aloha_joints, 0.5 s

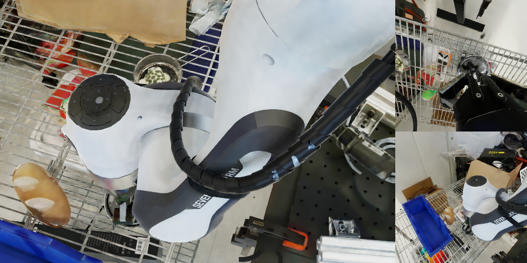R joints 16 36 1 -119 -4 157 0, 556 177 54, 2 0 -100, -34 94 0, 18. Camera 360 366 842, 16 -40 -90, -93 -37 0
[0.275, 0.630, 0.024, -2.077, -0.061, 2.735, -0.006, 0.20]

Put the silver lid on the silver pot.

[0.156, 0.488, 0.025, -2.120, -0.039, 2.616, -0.144, 0.00]
